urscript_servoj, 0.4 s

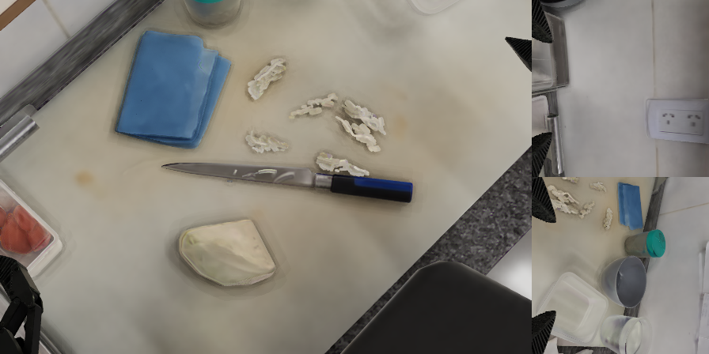R joints 35 -9 -59 -139 -5 43 73, 267 -445 186, 75 31 -59, 38 -93 0, 95. L joints 20 9 6 -139 9 38 -5, 487 232 195, 96 -13 -24, -13 -99 -1, 95. Camera 170 41 1065, 16 -15 -98, -69 -72 0
servoj([0.6144, -0.1535, -1.0287, -2.4192, -0.0868, 0.7496, 1.2724]) # right
rq_move(0) # right
servoj([0.3547, 0.1541, 0.1013, -2.4208, 0.1540, 0.6577, -0.0927]) # left
rq_move(0) # left

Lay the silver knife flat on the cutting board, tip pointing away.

servoj([0.7222, -0.1392, -0.8945, -2.4456, -0.0219, 0.6004, 1.2963]) # right
rq_move(54) # right
